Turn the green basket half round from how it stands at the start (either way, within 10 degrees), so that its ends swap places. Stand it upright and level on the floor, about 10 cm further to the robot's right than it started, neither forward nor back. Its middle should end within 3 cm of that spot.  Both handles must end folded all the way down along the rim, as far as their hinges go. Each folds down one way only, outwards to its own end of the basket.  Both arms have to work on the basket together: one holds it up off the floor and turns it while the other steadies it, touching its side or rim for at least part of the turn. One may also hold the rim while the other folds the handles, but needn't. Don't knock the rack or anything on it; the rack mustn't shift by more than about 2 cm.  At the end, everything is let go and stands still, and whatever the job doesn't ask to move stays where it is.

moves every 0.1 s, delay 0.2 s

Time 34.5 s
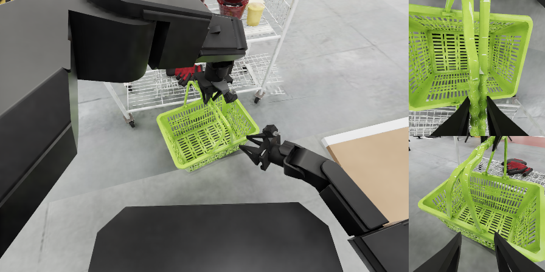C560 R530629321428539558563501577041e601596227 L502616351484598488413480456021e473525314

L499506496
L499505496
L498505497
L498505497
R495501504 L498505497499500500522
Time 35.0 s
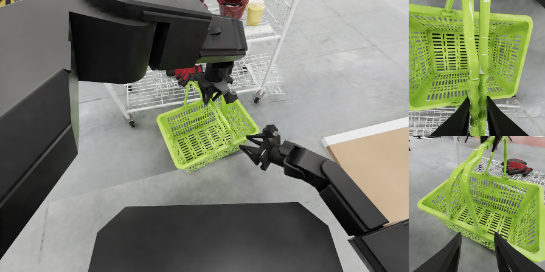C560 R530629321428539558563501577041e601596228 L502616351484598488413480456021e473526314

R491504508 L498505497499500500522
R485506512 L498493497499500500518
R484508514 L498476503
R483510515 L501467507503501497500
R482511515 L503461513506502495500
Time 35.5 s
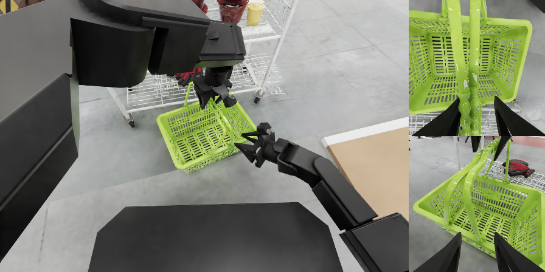C560 R525631325428538558563500578041e597598232 L501618348484597484412478457041e470526315

R481511515 L502467513507503493500
R481512515 L502476511508503492500
R489508509 L504484505505502494500
R497504506496502502500 L504488503504502494500e486488501
R502501506494504505500 L505492503506503492500e483490501
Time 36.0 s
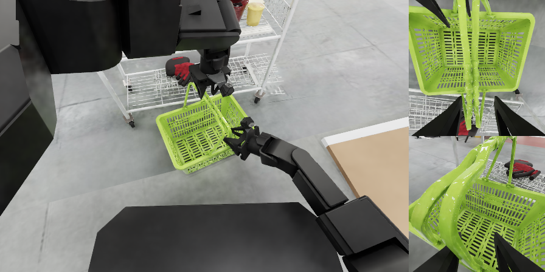C560 R516635333428538558563501578041e590601239 L501608352493600493410491457041e459521316

R507495509492506508500 L497488508507503497500
R512492510491506508500 L496488506
R516491510493506506500 L504488506
R515494508495505505500 L505488505502502499500
R512495506496504505500 L504488506503501499500
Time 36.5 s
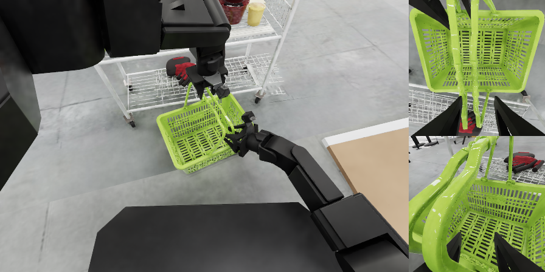C560 R517635334428539557566517573041e588601240 L501609351499600497409498458041e454521317

R512497505495504504500 L503488506503501500500
R512497506495504503500 L503491503e505488500
R512496506496504504500 L502496502e505490500
R511496506497504504500 L496499504502501503500
R509498505498503502500 L501502498
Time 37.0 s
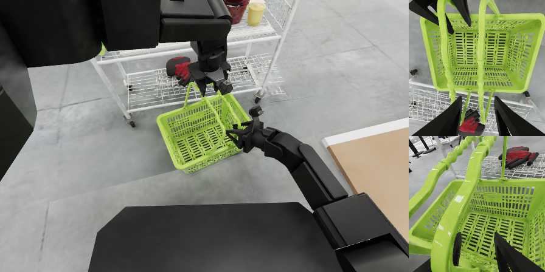C560 R521633336427538557568529567041e588601240 L502605353501600500409501459041e454518317

R506498504 L502502499
R505498503 L502502498
R504498503
R504498503
R503499502
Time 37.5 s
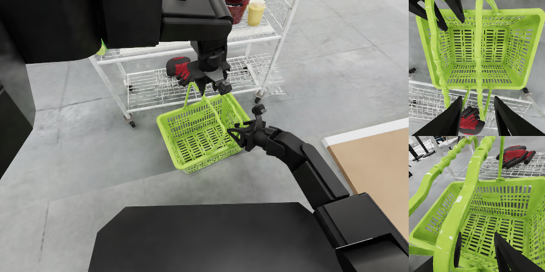C560 R523632337428538558569531566041e588601240 L502606352500600499409500459041e455517317

R502499501
hold
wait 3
R503500501498501501495 L499505500500500500495
R505500502496502503495 L497512499500500500495
R506501503496502504495 L496523498
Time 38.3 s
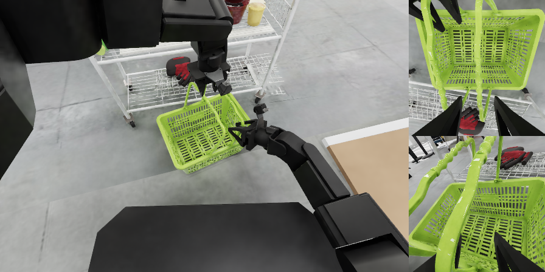C560 R523632337428538558569533564039e588601240 L503606352500600499409500459039e455518317

R506501503496502504500 L495531497
R506502503496502503500 L494539494
R504502502496502502500 L496538494498498501500
R505502502496502503500 L488521492
R506500503496502504500 L478507489
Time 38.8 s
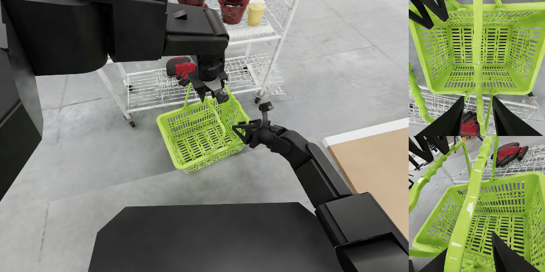C560 R526632338428538558569541559035e588601240 L502615353501600500409501460036e455523316

R510502504494503504500 L467500485499499498500e459494500
R512503505494503505500 L462498483500499497500e451493497
R510503504496502503500 L469497488
R512505504494503503500 L473499486505500494500
R514505505493504505500 L474502483511500489500
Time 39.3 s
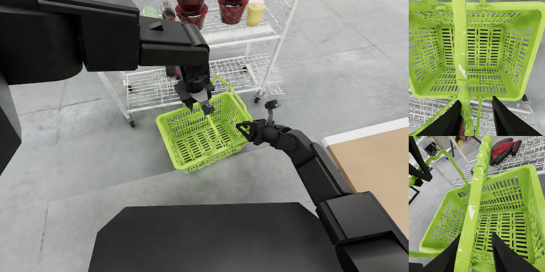C560 R530633340427538558568552551035e588601240 L489619347501600501410501457036e440525315

R513505505496503503500 L475503480505500491500
R513507504495503503500 L475516473503500491500
R515508505492503505500 L481518476509501488500
R513506504495503503500 L477516476503499492500
R512508504495503502500 L476519478503498493500
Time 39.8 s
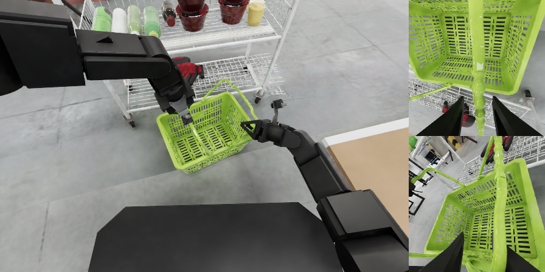C560 R535635342426537557564564541035e588601242 L480620344518596523412526461036e418529308

R511509502494503504500 L484519484510499490500
R512508503495503503500 L478522476504498493500e470514479
R512509503495503503500 L476527477502497494500e475515480
R510509503495503503500 L483524485506499492500
R511509504495503502500 L481527481504498493500
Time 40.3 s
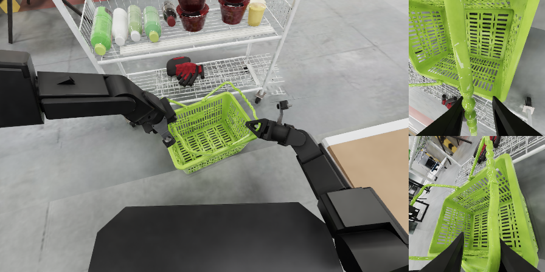C560 R539638344427537557561572532035e588601243 L471628339530589535417542463036e403536298

R507505502497501502500 L483520484500497497500
R506505501497501501500 L488516489501498498500
R505505501497502501500 L492514495503498497500
R505505501498502502500 L488520490500498498500
R504505501 L485519492500497500500
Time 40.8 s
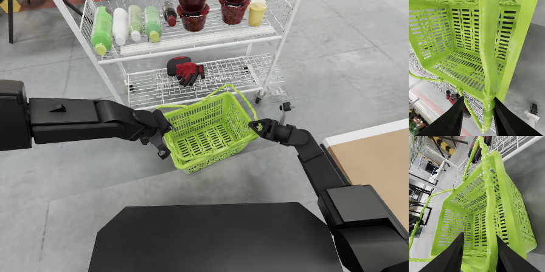C560 R543641345427538557560576526035e588600244 L469634335538582542422553466036e398542293

R503504501498501501500 L484515496501497500500
R502503501 L486514495
R502502501498500501500 L485515494500498500500
R502503500 L486514494501498500500
R502502501499501501500 L485514493500497500500
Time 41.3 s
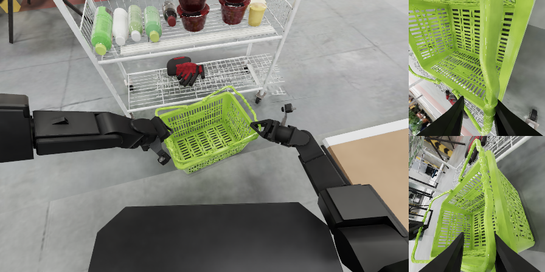C560 R544643345427538557558578522035e588600245 L468638334541579546425558468036e397546291

R501502500 L487511494
L487509496
L489506497
L489506496
L490506496
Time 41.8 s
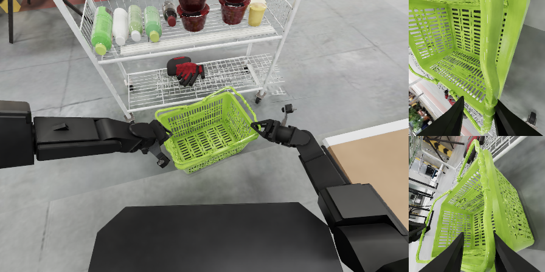C560 R545643345428538557558579521035e588600245 L467641333542578546426559467036e396548290

L490506496
L492504497
L496502500
L498501500
hold
hold
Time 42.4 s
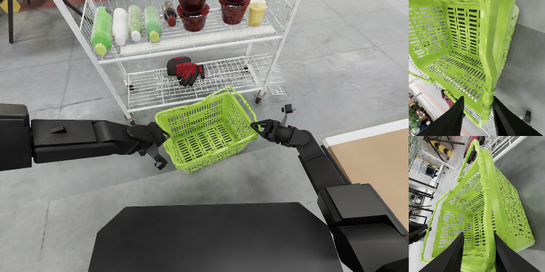C560 R545643345427538557558579521035e588600245 L464642332540579546426558466036e396548289

hold
hold
R505498496 L496495497500500500523
R510495492 L493491494500500500523
R519489486 L491482491500500500513
R524487479 L494474489
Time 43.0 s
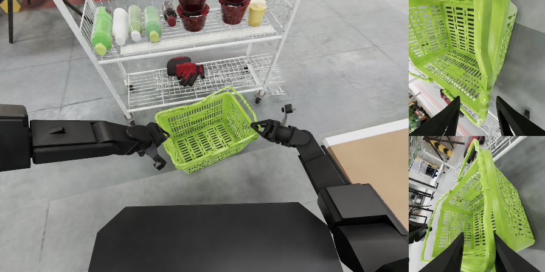C560 R545642345427537557557580521035e589600243 L461642332539580547426557465058e394546287

R532483474 L498460490501502498500
R532474474 L498449494502502498500
R526464479 L504444496502502497500
R522460482502499498500 L509444496502502498500
R512474489502499498500 L512461499502502498500
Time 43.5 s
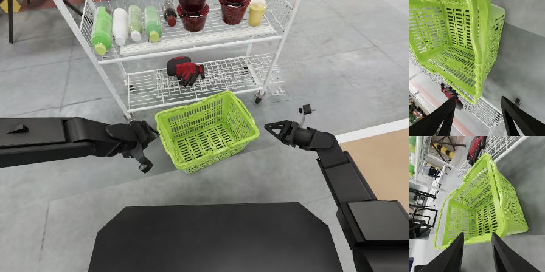C560 R555633337427537557556580519035e594599235 L455630326538581545425555464059e386539283

R506489494 L512476503503502497500
R501501495 L507491503
R502503495 L505492503
R501503494 L505492502
R502503494 L505493502
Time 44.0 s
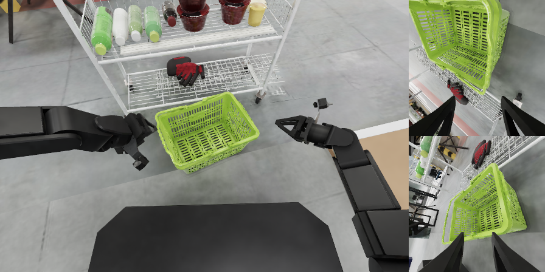C560 R559624335427537558557579521035e598598230 L457620324538580545425556465059e383533281

R501503495 L505493503
R501501498 L503495503e502494504
L502497501e502495503
hold
L502503496
L501503497
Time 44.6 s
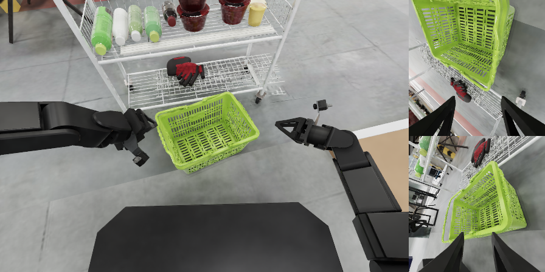C560 R559625334427537558557579521035e598598229 L457617326539579547426557466059e383531281

L501502498
L501501498
hold
hold
hold
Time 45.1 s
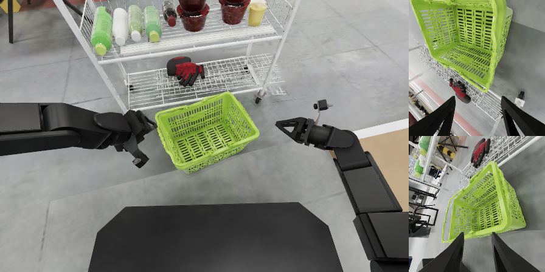C560 R559625334427538558558579521035e598597229 L457618325539580546425557466059e383531281

hold
hold
hold
hold
hold
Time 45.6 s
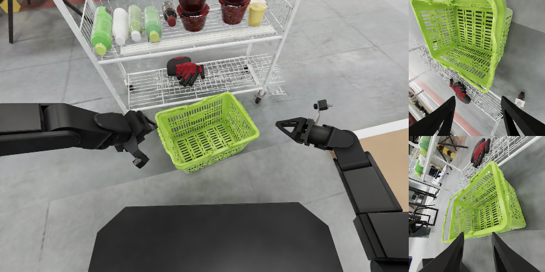C560 R559625334427538558558579521035e599597229 L457618325539580546425557466059e383531281

hold
hold
hold
hold
hold
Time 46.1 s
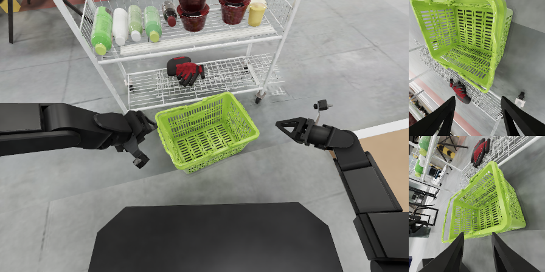C560 R559625334427538558558579521035e599597229 L457618325539580546425557466059e383531281

done
